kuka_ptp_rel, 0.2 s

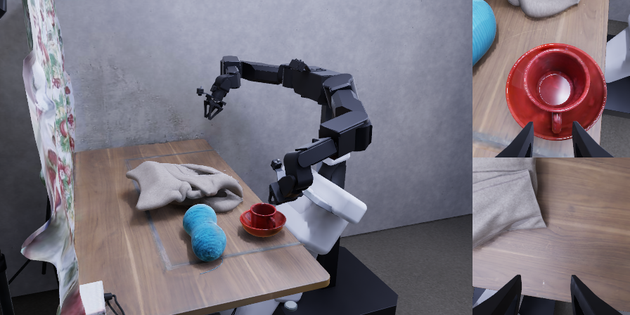R joints -93 49 94 -124 -97 -67 55, 439 -204 280, 47 7 -88, 14 -99 -1, 40. L joints 68 -64 -75 50 -25 -79 66, 419 489 160, 14 -70 -70, -98 -18 -1, 30. Camera 995 1684 793, -32 -88 -34, -94 35 0

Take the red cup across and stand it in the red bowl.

R: GRIP(40.3)
L: PTP_REL {A1 -0.11, A2 -0.14, A3 0.15, A4 0.14, A5 0.19, A6 -0.02, A7 -0.30}
L: GRIP(31.8)
